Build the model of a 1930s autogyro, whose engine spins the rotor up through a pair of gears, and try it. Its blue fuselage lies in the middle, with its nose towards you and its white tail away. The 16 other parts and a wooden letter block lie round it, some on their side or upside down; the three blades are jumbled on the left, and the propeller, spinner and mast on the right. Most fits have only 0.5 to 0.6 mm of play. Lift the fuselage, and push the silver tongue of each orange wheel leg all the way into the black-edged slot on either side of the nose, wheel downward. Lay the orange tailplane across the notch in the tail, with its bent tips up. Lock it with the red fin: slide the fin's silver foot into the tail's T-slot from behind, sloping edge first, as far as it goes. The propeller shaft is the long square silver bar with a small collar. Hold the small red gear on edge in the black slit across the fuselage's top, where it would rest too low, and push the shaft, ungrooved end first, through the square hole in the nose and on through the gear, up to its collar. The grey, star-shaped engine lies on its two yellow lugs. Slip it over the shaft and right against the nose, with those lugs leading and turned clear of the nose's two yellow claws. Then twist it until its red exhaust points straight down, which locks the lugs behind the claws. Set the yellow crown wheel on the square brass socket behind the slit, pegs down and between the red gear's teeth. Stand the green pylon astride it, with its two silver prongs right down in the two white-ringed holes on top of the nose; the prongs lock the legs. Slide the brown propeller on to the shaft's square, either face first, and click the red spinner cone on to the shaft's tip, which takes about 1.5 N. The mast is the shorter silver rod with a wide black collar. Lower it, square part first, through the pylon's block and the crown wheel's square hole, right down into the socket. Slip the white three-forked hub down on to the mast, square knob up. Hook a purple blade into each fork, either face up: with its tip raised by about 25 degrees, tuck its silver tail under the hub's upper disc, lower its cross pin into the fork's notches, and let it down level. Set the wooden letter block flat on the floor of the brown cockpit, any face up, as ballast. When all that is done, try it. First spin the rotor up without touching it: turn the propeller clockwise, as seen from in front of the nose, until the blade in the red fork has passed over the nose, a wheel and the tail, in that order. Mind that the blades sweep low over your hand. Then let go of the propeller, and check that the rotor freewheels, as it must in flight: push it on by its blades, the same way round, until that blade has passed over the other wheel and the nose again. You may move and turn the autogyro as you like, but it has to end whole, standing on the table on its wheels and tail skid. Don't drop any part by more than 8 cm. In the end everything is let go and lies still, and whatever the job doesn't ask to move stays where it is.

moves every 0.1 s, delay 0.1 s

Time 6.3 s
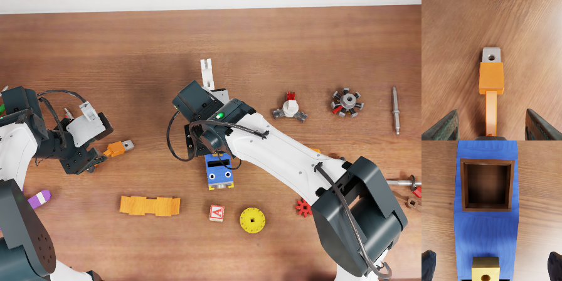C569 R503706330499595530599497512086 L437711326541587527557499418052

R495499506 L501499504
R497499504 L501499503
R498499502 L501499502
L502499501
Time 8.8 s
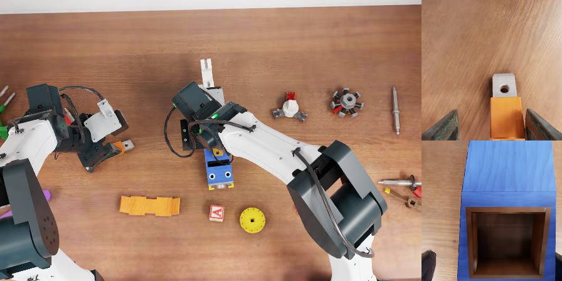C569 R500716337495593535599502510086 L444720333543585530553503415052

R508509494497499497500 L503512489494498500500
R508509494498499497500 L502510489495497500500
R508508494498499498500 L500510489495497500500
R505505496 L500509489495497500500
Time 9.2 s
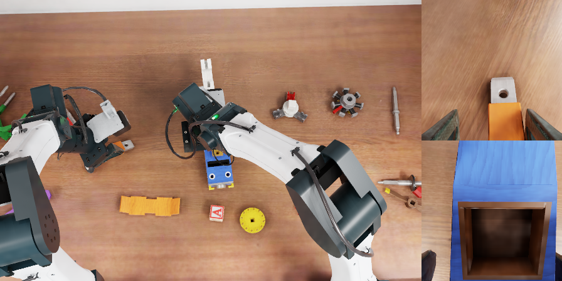C569 R501718336496594533599500510086 L445721333543585530553503415052

R502500500500499500460 L500509489495498500500
R500498501500500500460 L500507491496498500500
R499498500500500501460 L499505494497499500500
R499498501500500501460 L499503496
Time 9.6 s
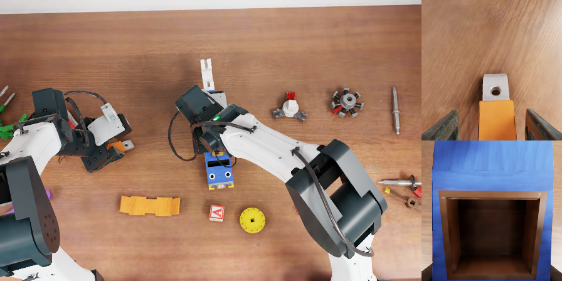C569 R502719335497594533599500511056 L445723331543586528554500416052

R499498500500500501460 L499501498
R499498500500500501460
L499500499500500500460
L500500500500500500460
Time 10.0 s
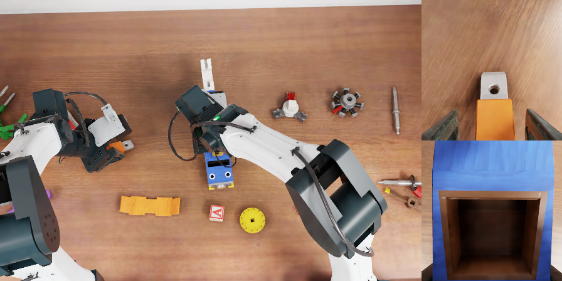C569 R502719335497594533599500511056 L445723331543586527554500416031

L500500500500500500469
L500500500500500500476
L500500500500500500476
L500500500500500500476
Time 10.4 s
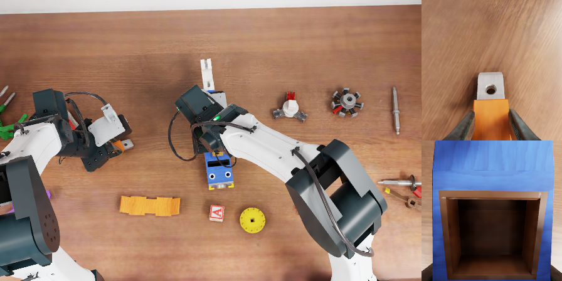C569 R502719335497594533599500511056 L445723330543586527554499416025

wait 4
R500492500 L500493500
R500485500 L500487500
R505479505499500500490 L507480502501502499490
R509473512498501500490 L512474506503504498490
R514473521497502501490 L525472512506507494490
R517475528497502501490 L536471518510510491490
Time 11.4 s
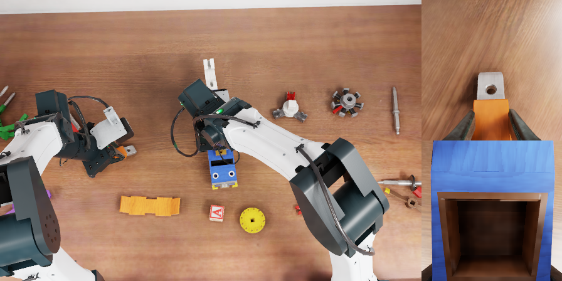C569 R505717335498596527599499510056 L448723327546587520553492415025

R514479531499501501490 L540471519511511488490
R513484531498500500490 L544473518510512486490
R514490528496500499490 L546474517509512485490
R514492526496500499490 L545477516508512485490
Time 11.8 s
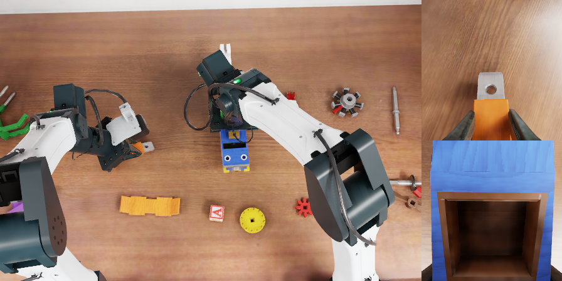C569 R513711343499598520600500506056 L460719328556581518542491410025

R515490529497500500490 L546480513507512484490
R516488530496500499490 L547480514507513484490
R513488528497499500490 L544479515508512485490
R511492526498499500490 L545479515508512484490
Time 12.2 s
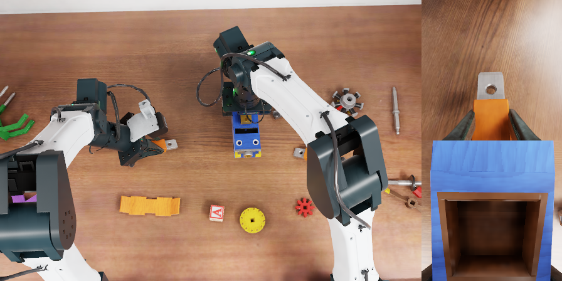C569 R520709352500599512600499502056 L475716329569572510528487405025

R510495522498499500490 L546478515508513483490
R508496519498499499490 L543480514508512484490
R503497513 L541480513508511486490
R499497508 L536480511507509487490
